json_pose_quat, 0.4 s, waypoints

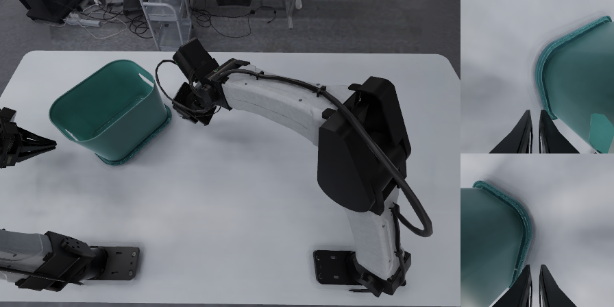R 380 130 78, 20 57 -79, -25 -75 -61, 10. L 277 474 78, 37 -50 -79, 47 -63 62, 10. Camera 56 -8 555, 39 1 -92, 2 -100 0
{"right": {"position": [0.380, 0.130, 0.078], "rotation": [0.316, -0.934, 0.155, -0.056], "gripper": 0.010}, "left": {"position": [0.277, 0.474, 0.078], "rotation": [0.310, 0.897, 0.296, 0.102], "gripper": 0.010}}

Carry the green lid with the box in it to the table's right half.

{"right": {"position": [0.396, 0.182, 0.019], "rotation": [0.323, -0.933, 0.152, -0.054], "gripper": 0.009}, "left": {"position": [0.306, 0.438, 0.019], "rotation": [0.307, 0.900, 0.294, 0.100]}}
